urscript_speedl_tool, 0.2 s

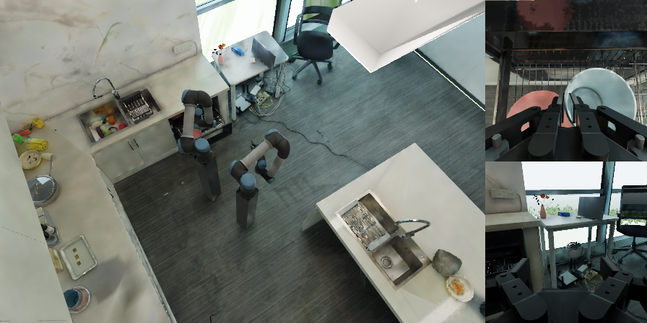R 162 2519 1490, -13 13 98, 99 0 13, 85. L -465 2692 1856, -24 90 37, 85 1 52, 8. Camera 2602, 1 89 45, 100 -1 0

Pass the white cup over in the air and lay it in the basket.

speedl(in_tool([0.000, 0.000, 0.000, 0.00, 0.00, 0.00]), a=5) # right
rq_move(0) # right
speedl(in_tool([0.012, 0.001, 0.251, -0.01, -0.01, -0.01]), a=5) # left
rq_move(255) # left
